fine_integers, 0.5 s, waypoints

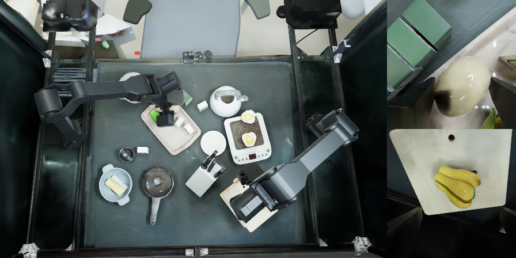R -248 -182 200, -25 -9 -96, 39 -92 -2, 73. L 112 84 31, 0 -34 -94, -100 2 -1, 49. Camera -189 17 1000, 21 -1 -98, -5 -100 0
-24818,-18231,20038,30123,6179,-4158,7302,11151,8426,3059,20100,-20546,3652,4941

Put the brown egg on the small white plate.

-24881,-18186,20048,30001,6191,-4077,7392,11135,8464,4149,20102,-20580,3645,2790
